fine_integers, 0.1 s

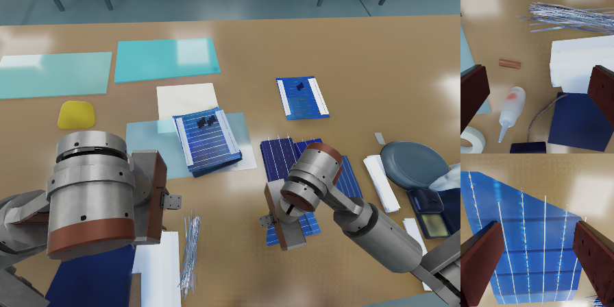R 408 -48 33, 2 -12 -99, 98 19 -1, 50. L 420 249 168, 1 -1 -100, -100 0 -1, 71. Camera 311 125 676, 44 -6 -89, -4 -100 5
40842,-4828,3279,19410,23502,-1248,4981,41976,24905,16776,22233,-22181,247,7089

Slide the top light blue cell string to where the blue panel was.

40781,-4935,3124,19419,23477,-1257,4977,41990,24896,16777,22236,-22179,256,6973
